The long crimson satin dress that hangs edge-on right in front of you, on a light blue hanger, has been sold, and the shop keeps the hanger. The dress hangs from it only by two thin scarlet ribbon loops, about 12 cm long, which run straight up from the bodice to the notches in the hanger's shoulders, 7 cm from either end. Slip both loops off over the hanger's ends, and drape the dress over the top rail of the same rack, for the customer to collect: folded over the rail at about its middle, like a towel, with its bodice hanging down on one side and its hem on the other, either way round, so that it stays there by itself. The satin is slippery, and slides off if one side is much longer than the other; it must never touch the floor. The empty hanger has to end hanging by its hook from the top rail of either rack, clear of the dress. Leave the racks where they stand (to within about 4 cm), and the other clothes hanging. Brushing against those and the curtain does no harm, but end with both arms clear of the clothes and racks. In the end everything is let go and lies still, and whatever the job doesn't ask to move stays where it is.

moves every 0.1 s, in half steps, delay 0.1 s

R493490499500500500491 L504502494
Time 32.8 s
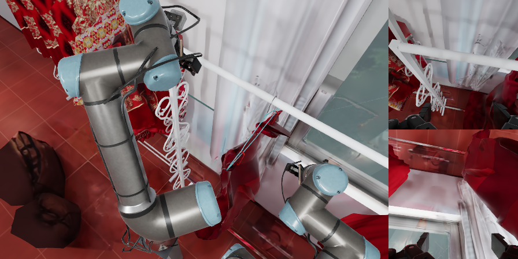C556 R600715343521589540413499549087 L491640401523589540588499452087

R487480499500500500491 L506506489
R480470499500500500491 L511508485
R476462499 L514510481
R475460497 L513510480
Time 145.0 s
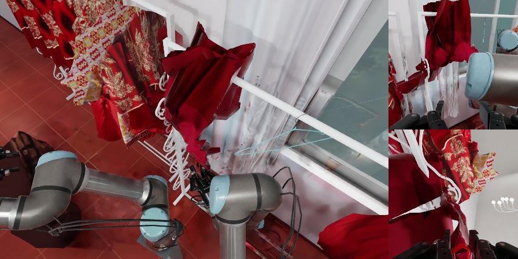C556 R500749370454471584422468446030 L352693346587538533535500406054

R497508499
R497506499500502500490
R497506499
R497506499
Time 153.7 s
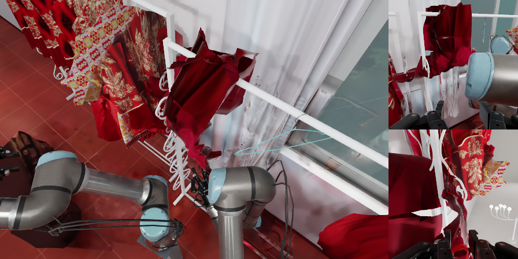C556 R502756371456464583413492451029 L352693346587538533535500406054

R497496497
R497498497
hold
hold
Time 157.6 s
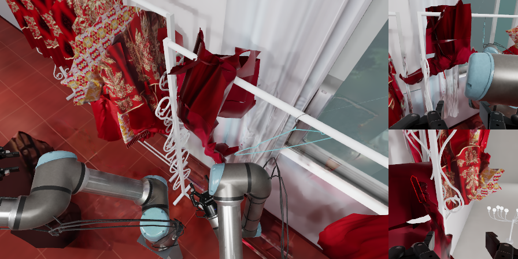C556 R504771363456464582414492450074 L352693346587538533535500406054

R519530477
R523530476
R526530474
R527530472
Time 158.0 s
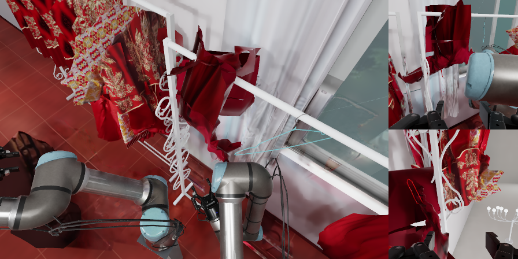C556 R506774361456464582414492450074 L352693346587538533535500406054

R527530472
R527530472
R526528474
R524526475
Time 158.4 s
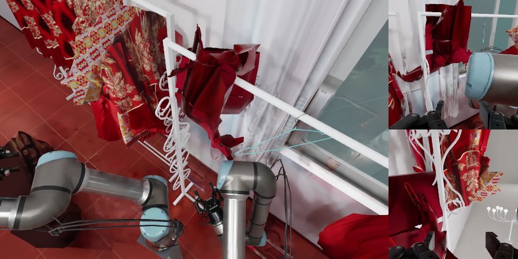C556 R509778357456464582414492450074 L352693346587538533535500406054

R523524478
R522522478
R520520481
R517518483
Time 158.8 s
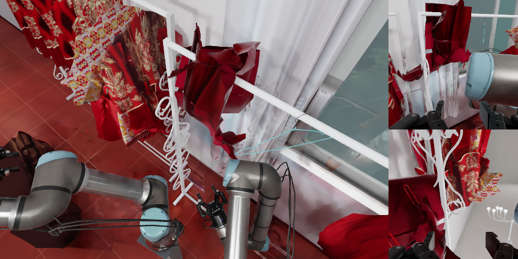C556 R512781355456464582414492450074 L352693346587538533535500406054

R516518485
R514516486
R512514487
R513512488
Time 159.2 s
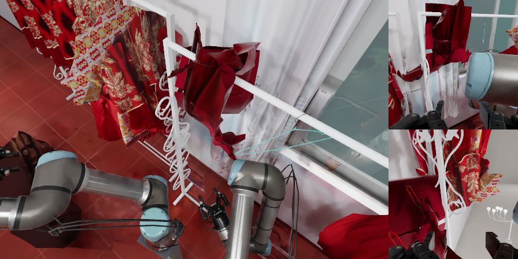C556 R514783353456464582414492450074 L352693346587538533535500406054

R511512489
R509510490
R510510492
R508508493
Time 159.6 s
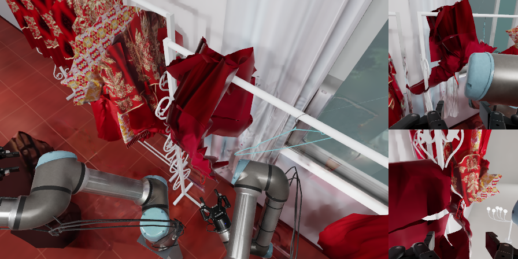C556 R515784351456464582414492450074 L352693346587538533535500406054

R508508493
R506508493
R506506493
R504506494
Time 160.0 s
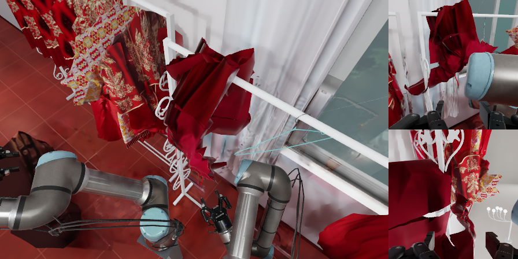C556 R516785351456464582414492450074 L352693346587538533535500406054

R504506494
R505506496
R505506496
R505506496
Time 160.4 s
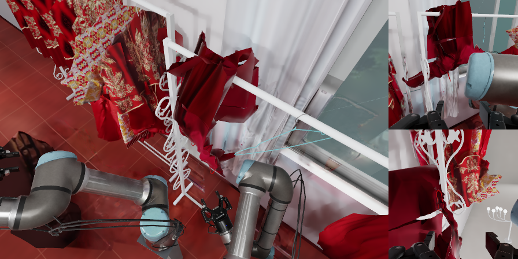C556 R517786350456464582414492450074 L352693346587538533535500406054

R505506496
R504506494
R504506494
R504504494
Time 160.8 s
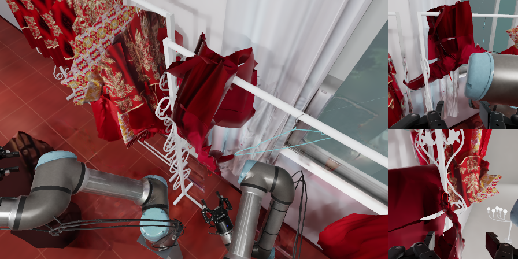C556 R517786349456464582414492450074 L352693346587538533535500406054

R503504497
hold
hold
hold
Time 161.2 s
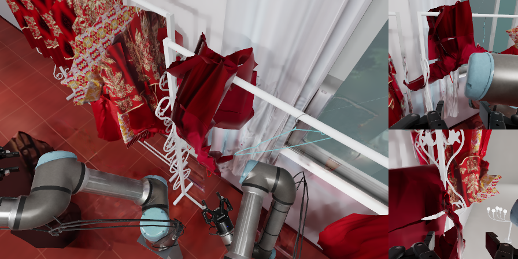C556 R518787349456464582414492450074 L352693346587538533535500406054

hold
hold
hold
hold
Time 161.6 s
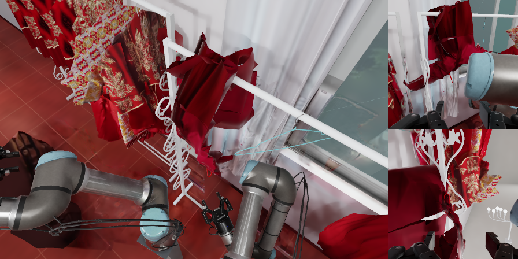C556 R518787349456464582414492450074 L352693346587538533535500406054

hold
hold
hold
hold
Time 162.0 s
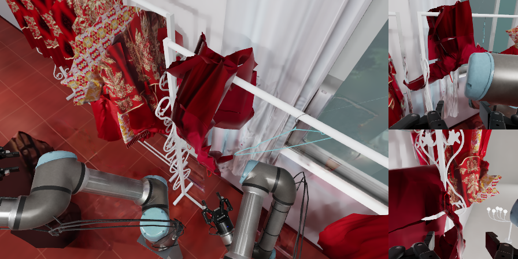C556 R518787349456464582414492450074 L352693346587538533535500406054

hold
hold
hold
hold
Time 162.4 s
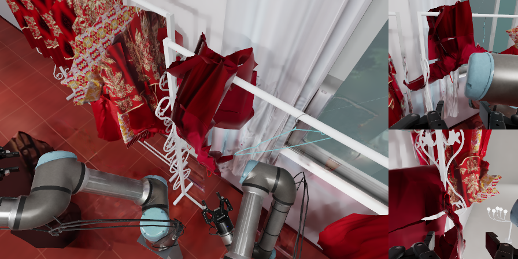C556 R518787349456464582414492450074 L352693346587538533535500406054

done
